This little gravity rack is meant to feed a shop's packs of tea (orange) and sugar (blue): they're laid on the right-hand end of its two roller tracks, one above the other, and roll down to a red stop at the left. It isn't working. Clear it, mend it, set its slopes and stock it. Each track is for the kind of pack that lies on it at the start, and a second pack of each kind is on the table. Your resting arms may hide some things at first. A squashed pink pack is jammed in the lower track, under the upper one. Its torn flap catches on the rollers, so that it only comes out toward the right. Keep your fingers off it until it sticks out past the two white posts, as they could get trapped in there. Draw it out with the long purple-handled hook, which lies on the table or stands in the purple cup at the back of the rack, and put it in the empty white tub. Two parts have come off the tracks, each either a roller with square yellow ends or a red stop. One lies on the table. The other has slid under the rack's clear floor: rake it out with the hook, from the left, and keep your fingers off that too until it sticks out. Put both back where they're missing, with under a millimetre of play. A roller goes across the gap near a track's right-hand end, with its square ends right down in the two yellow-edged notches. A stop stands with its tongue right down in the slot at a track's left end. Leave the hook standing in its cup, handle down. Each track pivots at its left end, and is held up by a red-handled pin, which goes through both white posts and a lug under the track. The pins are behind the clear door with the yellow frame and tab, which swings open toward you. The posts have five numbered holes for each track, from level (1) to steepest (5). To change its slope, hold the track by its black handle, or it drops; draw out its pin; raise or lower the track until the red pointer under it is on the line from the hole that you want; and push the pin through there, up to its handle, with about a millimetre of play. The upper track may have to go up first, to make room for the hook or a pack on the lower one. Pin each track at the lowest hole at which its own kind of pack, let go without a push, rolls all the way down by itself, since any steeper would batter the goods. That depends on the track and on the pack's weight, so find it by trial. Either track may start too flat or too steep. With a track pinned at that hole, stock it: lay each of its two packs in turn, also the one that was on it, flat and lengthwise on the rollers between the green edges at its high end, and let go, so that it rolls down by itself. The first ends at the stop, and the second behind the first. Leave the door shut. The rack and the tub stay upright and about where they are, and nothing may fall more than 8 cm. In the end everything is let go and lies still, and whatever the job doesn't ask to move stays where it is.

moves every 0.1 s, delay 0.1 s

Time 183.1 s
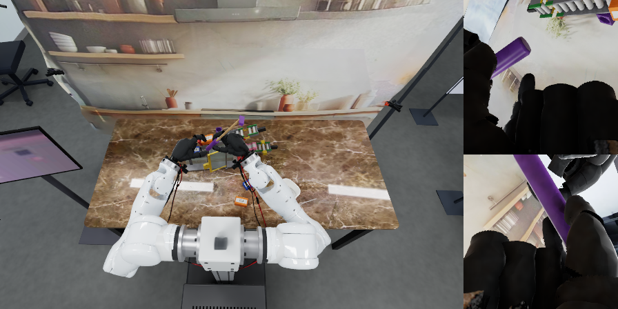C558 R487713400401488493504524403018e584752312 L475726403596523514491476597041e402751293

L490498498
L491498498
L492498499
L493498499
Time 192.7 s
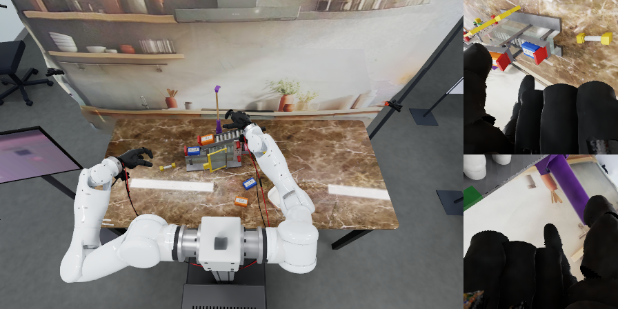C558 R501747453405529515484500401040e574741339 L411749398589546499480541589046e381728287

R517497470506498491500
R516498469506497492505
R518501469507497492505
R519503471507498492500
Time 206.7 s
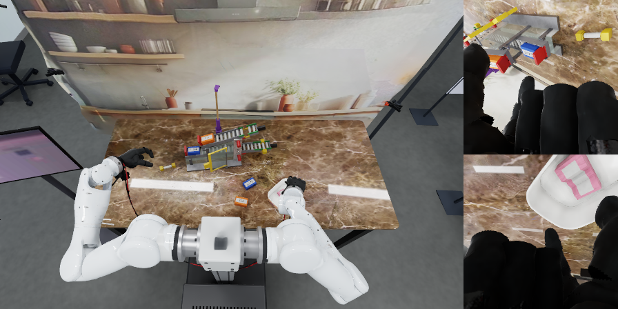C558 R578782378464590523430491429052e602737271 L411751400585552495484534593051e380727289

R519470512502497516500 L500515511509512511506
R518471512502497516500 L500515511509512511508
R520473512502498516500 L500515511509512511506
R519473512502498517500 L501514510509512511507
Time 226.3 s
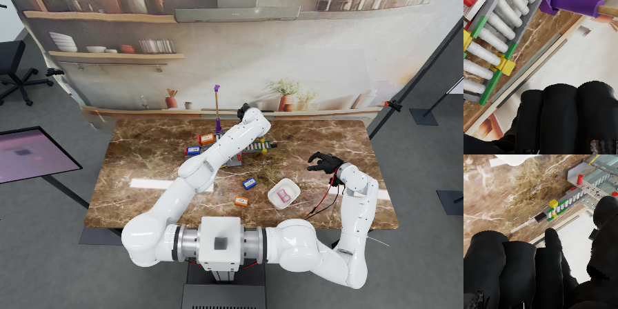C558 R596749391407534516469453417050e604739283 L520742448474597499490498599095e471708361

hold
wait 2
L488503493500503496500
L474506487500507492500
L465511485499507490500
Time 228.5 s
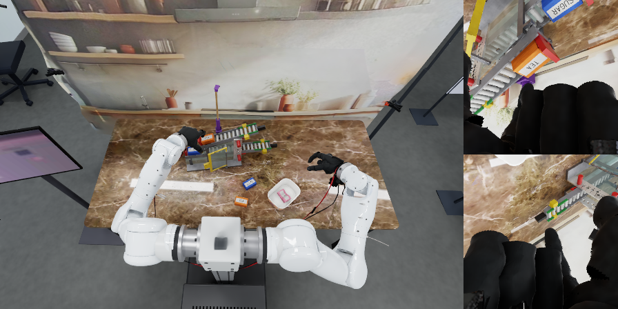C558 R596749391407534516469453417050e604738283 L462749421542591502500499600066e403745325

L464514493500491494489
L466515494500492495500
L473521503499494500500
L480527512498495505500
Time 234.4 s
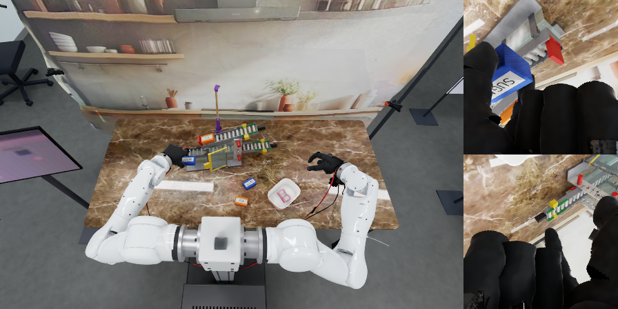C558 R596749391407534516469453417050e604738283 L445767408534594505507492599039e389739301

L501490475501504497500
L503487470501505495500
L504485466502506494500
L502491476502504496500
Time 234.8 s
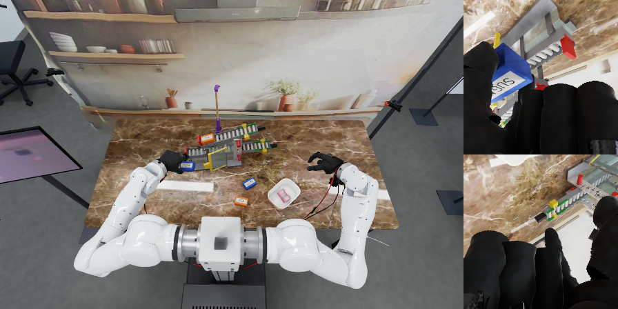C558 R596749391407534516469453417050e604738283 L446762397541591505513489599039e385735290

L504492476501504496500
L509489471501506494500
L510487467501507494500
L507491477501504496500
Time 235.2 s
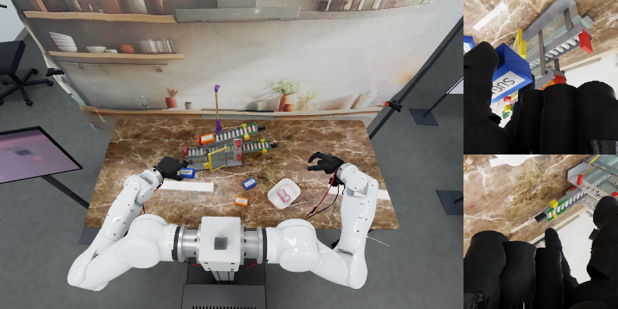C558 R596749391407534516469453417050e604738283 L448757386548588502521486597039e386733280

L513495481500504495500
L523497478499505494500
L527497475499506493500
L518498483500504495500
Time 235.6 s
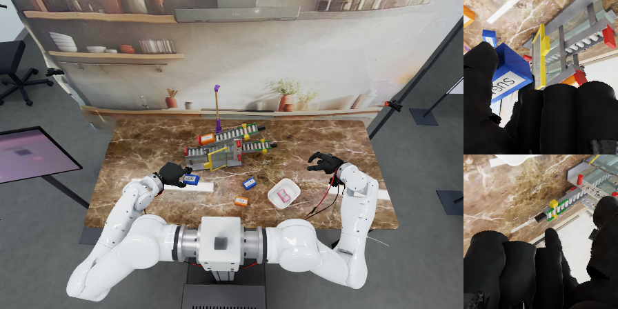C558 R596749391407534516469453417050e604738283 L455756377555584498526485595039e388733274

L520507494499501498500
L527515501497499500500
L534516501497500499500e499510519
L524509501e499506514
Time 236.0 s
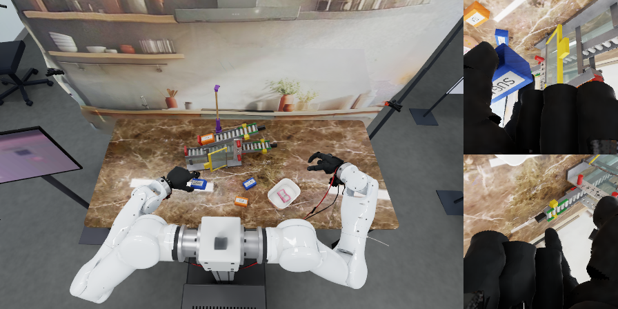C558 R596749391407534516469453417050e604738283 L465761376556583496525488596039e390735275

L519513506498498501500
L519520513497495504500
L525523513497495504500
L519514510498497502500
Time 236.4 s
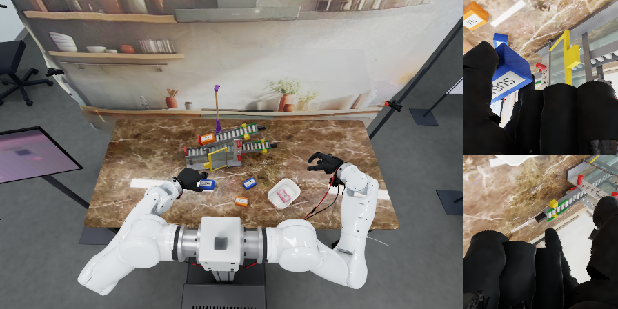C558 R596749391407534516469453417050e604738283 L472769380551586496520492598039e393741282

L516516510498496502500
L514523516498492506500
L519527515497492506500
L516516511498495503500
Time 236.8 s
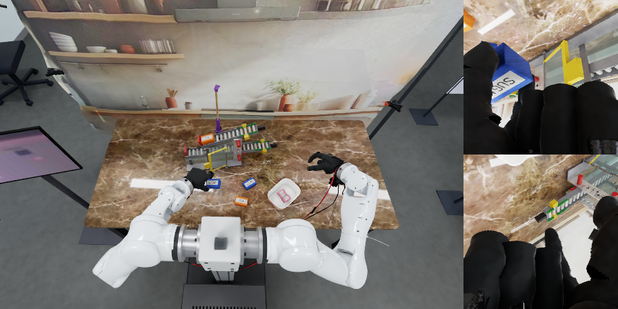C558 R596749391407534516469453417050e604738283 L478778385545589498511497599039e400749288

L513517511498494504500
L511524516499491507500
L514527515498492507500
L513528514497491508500
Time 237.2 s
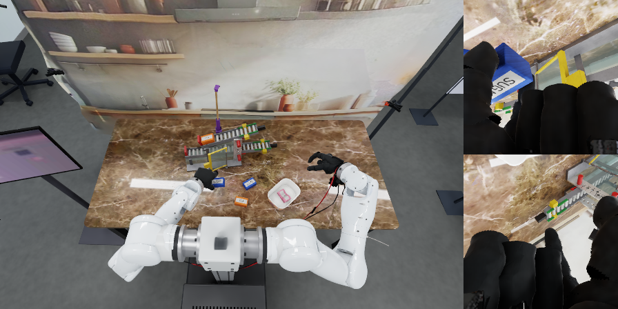C558 R596749391407534516469453417050e604738283 L482788390536593501500499600039e410755294

L510526514498490508500
L510522512498492506500
L507513507499495504500
L504510506500496503500
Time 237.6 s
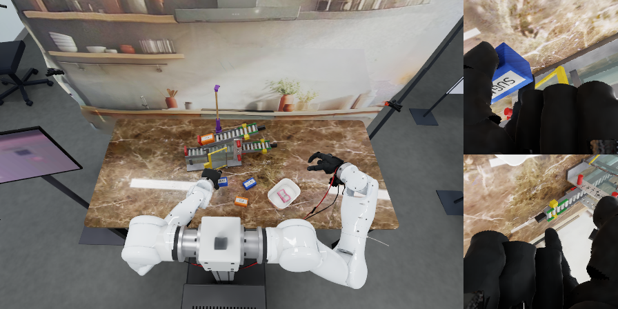C558 R596749391407534516469453417050e604738283 L485796394527596502489501599039e418759299

L503511506499495504500
L503512506499496504500
L504508505500497502500
L502507504500497502500
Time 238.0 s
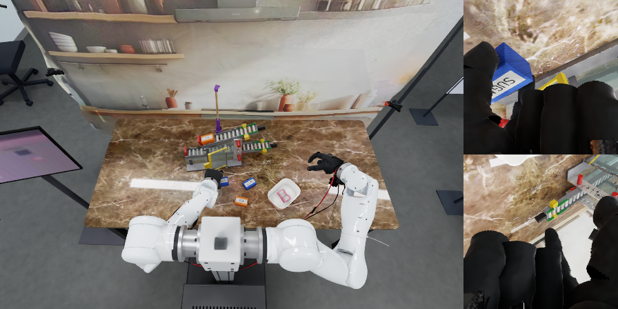C558 R596749391407534516469453417050e604738283 L486801396521598503483500598039e424760301

L502506504500497502500
L502506503499497502500
L501506503499497502500
L501505504500498502500
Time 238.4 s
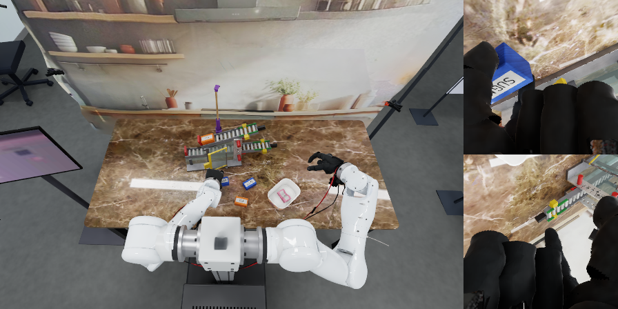C558 R596749391407534516469453417050e604738283 L487804398518598503479500598039e426761302

L501502502
hold
hold
hold
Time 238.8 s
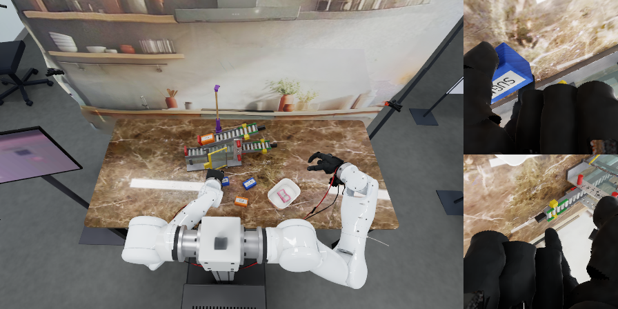C558 R596749391407534516469453417050e604738283 L487805398517599504478500598039e428761303

hold
L501504501501499499500
L501509501
L500512498501500499500
L500508498
L499507498
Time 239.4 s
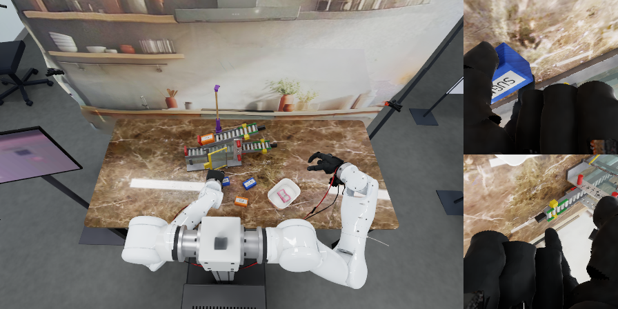C558 R596749391407534516469453417050e604738283 L488807398518598506478498597039e428761302

L499508499
L500509499500499499500
L500509499
L500507499501499499500
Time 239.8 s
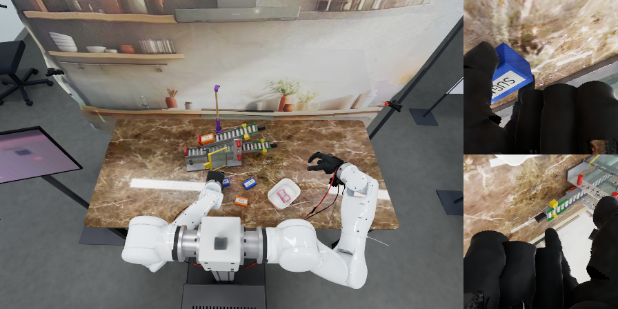C558 R596749391407534516469453417050e604738283 L488810399519598507477498597039e428761301

L499504499
L499502499
L499501499
hold
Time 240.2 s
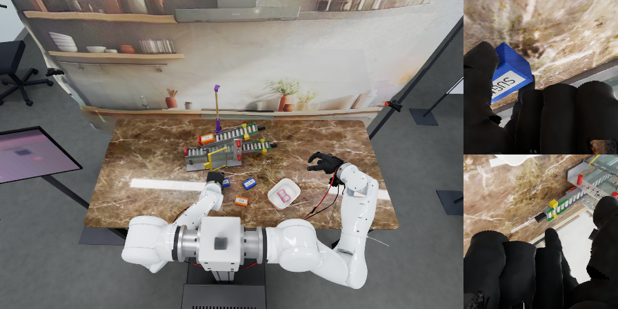C558 R596749391407534516469453417050e604738283 L488811398519598508476497597039e429761301

hold
L500501500499500500521
L500501500499500500521
L500501500500500500510
hold
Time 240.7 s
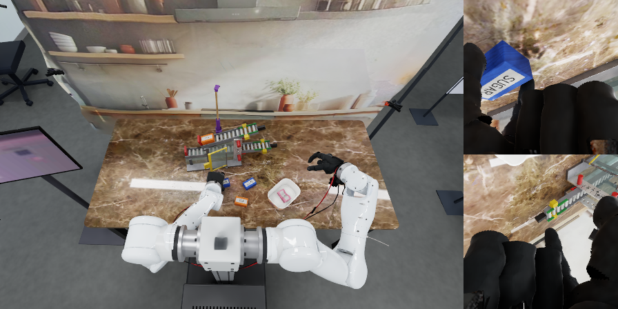C558 R596749391407534516469453417050e604738283 L488810398519598507476497597053e429761301

hold
hold
hold
L498490499
L496478499
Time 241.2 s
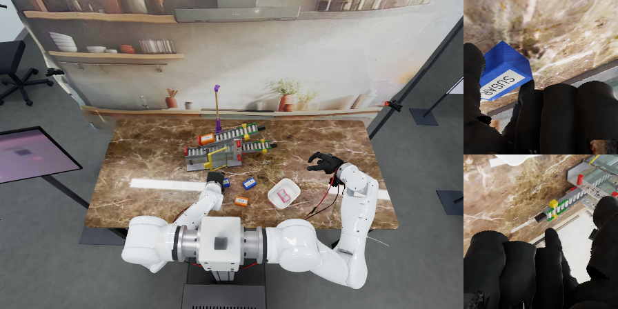C558 R596749391407534516469453417050e604738283 L488810398519598507476498597053e428761301

L496471500
L496471500
L498482500
L499492502
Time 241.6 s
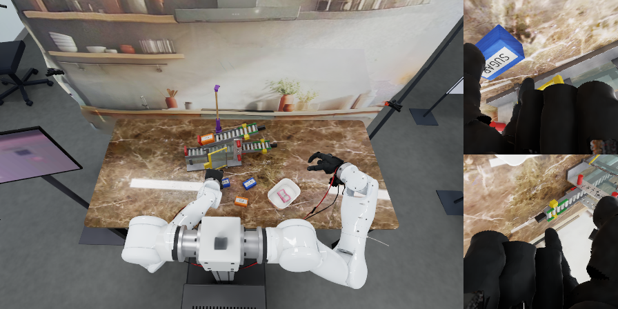C558 R596749391407534516469453417050e604739283 L486801397519598507476498597053e426761301

hold
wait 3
R487507501502498498500 L492490492500502497500
R474515502504495495500 L484481483500504494500
R465519501504492495500 L479478479500504493500
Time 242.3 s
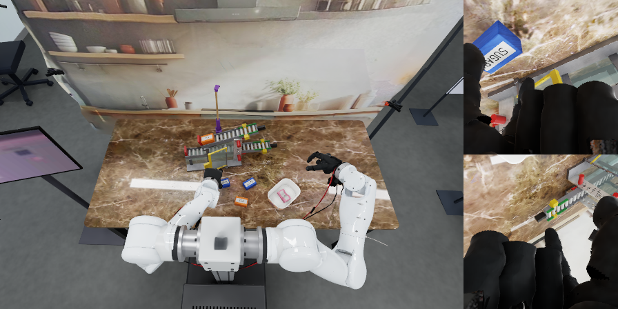C558 R591752392408537514469457415050e603740283 L483796395524597506479499598053e422760299

R475513500502495497500 L486485485499503496500
R476513500502495497500 L483485489499502495500
R471516501504494495500 L479481489498502492500
R465519501504493495500 L472478490498501492500
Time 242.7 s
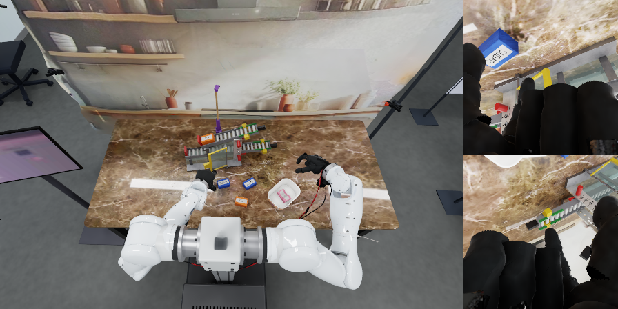C558 R581758393410543509474463411050e601742282 L476789390533594502483503599053e412756292

R475513500502495497500 L480485493498501494500
R476512500503495497500 L478485497498500494500
R471514502505494496500 L475482497497500491500
R465517501504492496500 L468478499497500491500
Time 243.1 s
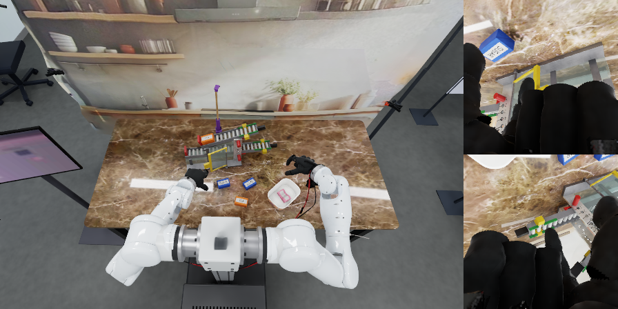C558 R572763394412547505477468408050e599743282 L469782388543590498486509599053e406752288

R475512500502495497500 L477486499498500495500
R475511501503495497505 L476487502498498495496
R471514502504494495505 L474485501496498491500
R465517501504493495500 L466481505496497491500
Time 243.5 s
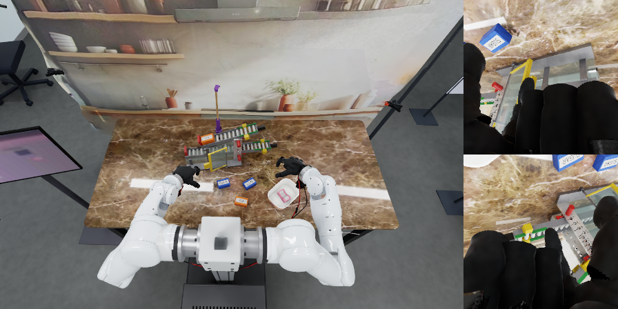C558 R560770395416554500484474405051e597746284 L458774388555583493487516598052e401749285

R475511501503495497500 L475489504497498494500
R474511500503494498500 L475489505497497495500
R471514502504494496500 L472487504496497492500
R466518501504493495500 L466483508497496491500
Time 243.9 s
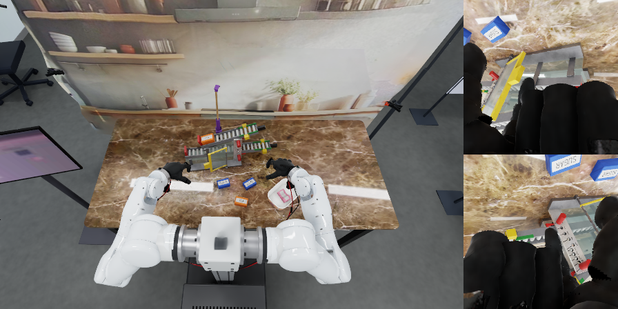C558 R549775396420560496490480403051e595748286 L448768390564576490487524596052e398747285

R475511501503495497500 L475489506497497494500
R475511501502495497500 L475489506497497494500
R471515502504494495500 L473486506497496492500
R465517501504493496500 L466483509497494492500
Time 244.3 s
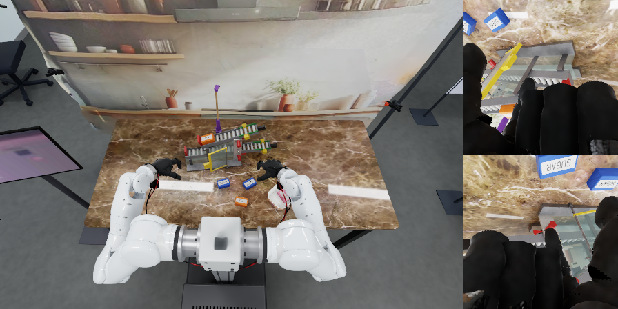C558 R539781397425566493496486401051e592750289 L438763392572568489486530594052e397746287

R475512500502495498500 L476489507498496494500
R476512501502495497500 L476489507499496494500
R472515503504494495500 L474487505498496492500
R465517501504493495500 L468484507498494492500
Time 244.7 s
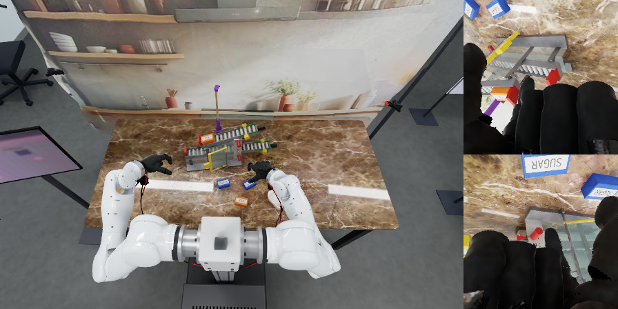C558 R528787399430570491503490401051e588753293 L428757395580560491484535592052e396746289

R475512500503495497500 L478489506498496494500
R475511500503495497500 L481492504499496495500
R472515502504494495500 L481491503499496495500
R467516501503493496500 L479490504499496495500
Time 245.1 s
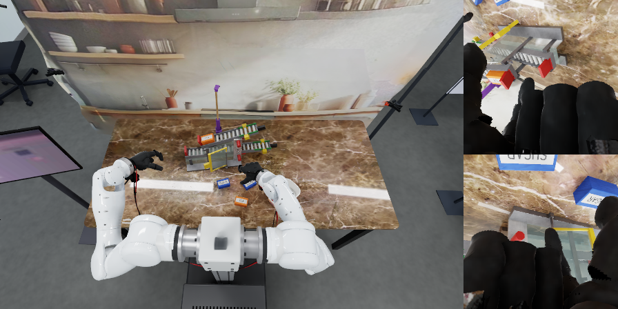C558 R517793399435576489510495401051e584755297 L419753397585553494482539590052e394745292

R476512501502495497500 L485492503499497496500
R480510501502496497500 L489495502499497497500
R481509501503496497500 L492496501500498497500
R482508501502496498500 L493497501
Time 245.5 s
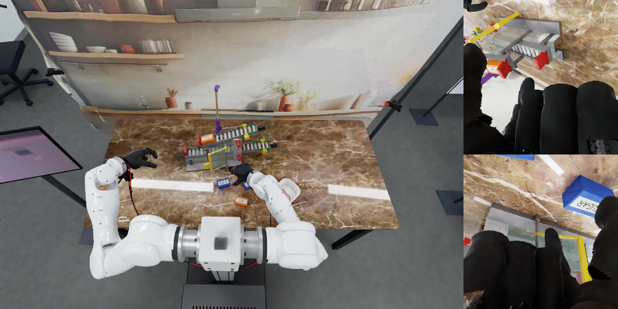C558 R510797400440579488516497401051e580756301 L415751398587549496481540589052e394744293

R486507501501497499500 L495498501500499498500
R488505501501498499500 L496498501
R490504500501498498500 L496498501499499499500
R492503501 L496499501
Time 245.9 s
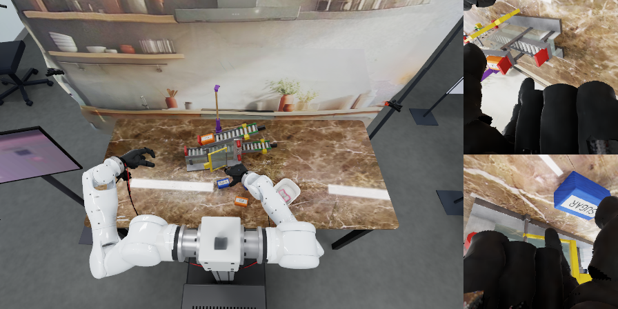C558 R504800401443581487520499402051e577757303 L413750398588547497480541589052e393744293

R493503501501499499500 L497499501
R493504501502499499500 L497499500500499499500
R492503500501498499500 L497498500
R494502500
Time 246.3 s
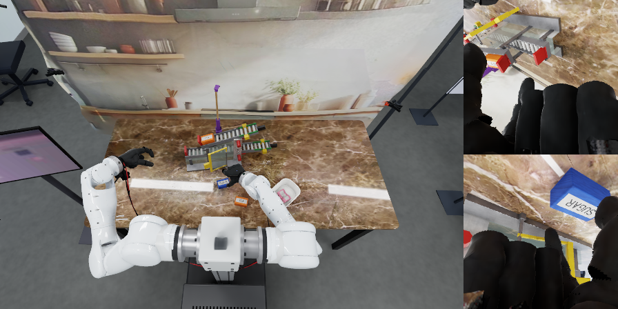C558 R502801401444582487522500402051e576757305 L412749399588547498480541589052e393744293

R497500501
hold
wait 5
R497508499
R495515499500499500500
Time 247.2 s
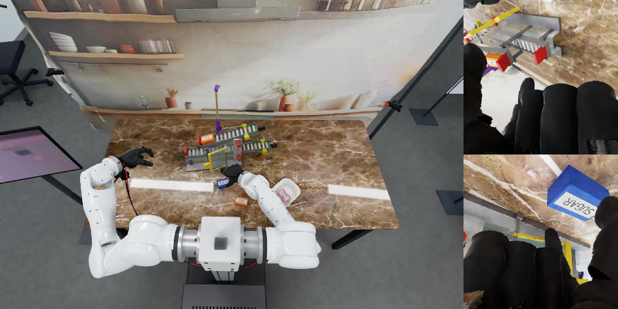C558 R500802401444582487523500403051e575757306 L411749398588547498480541589052e393744293

R494517499500498500500
R495513500
R496510499
R498506499
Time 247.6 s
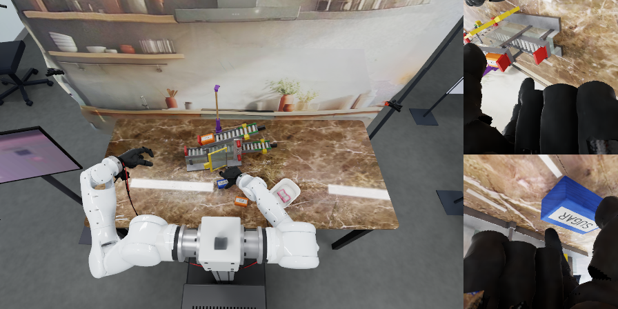C558 R498808401445582486524500403051e573758306 L411749398588547498480541589052e393744293

R499505500500499500500
R498506500
R497507500
R497507500
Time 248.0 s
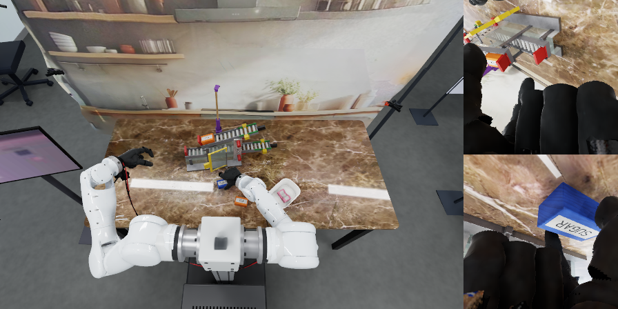C558 R498810401445582485525500403051e572758307 L411749398588547498480541589052e393744293

R498507500500499501500
R499504500
R500501500500500500495
R499499501500500500495
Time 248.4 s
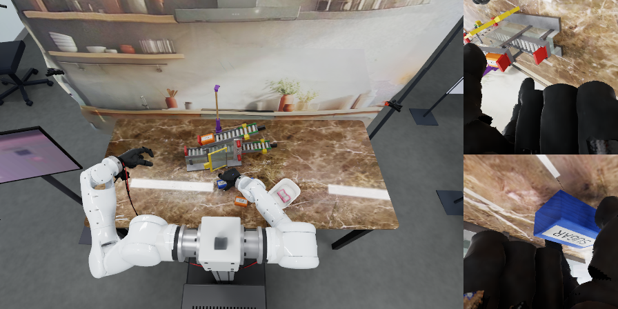C558 R497812401445582485526500403051e572758307 L411749398588547498480541589052e393744293

R499499501500500500489
R500499500500500500489
R500500500500500500489
R500500500500500500489
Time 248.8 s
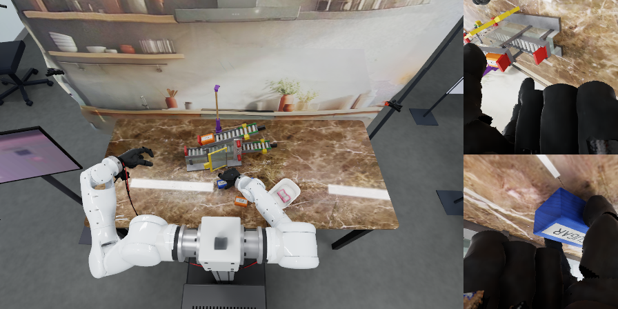C558 R497812401445582485526500404040e572758307 L411749398588547498480541589052e393744293

R500500500500500500495
R500500500500500500495
R500500500500500500495
R500500500500500500505
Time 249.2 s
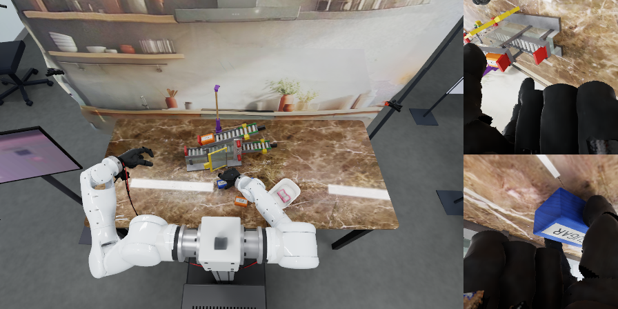C558 R497812401445582485526500404039e572758307 L411749398588547498480541589052e393744293

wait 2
R502487500
R503474501500500501500
R514471509499501506500
R525478514498502510500
R532484517499503509500
